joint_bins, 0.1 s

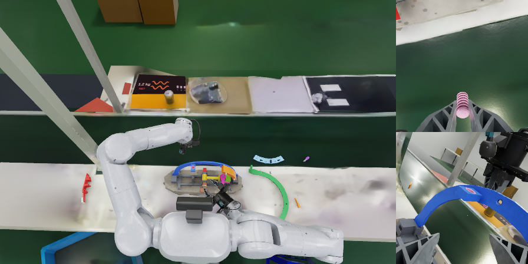R joints -97 -15 29 -137 2 -4 -35, 269 -40 219, 75 65 -12, 62 -63 47, 44. L joints -28 -69 42 -91 12 -32 -42, 487 67 214, 24 -5 -97, 20 98 0, 11. Camera -124 -32 1317, 53 4 -85, 3 -100 -2

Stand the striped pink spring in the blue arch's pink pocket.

130 128 130 128 131 129 132 139 126 129 127 125 127 126 128 0
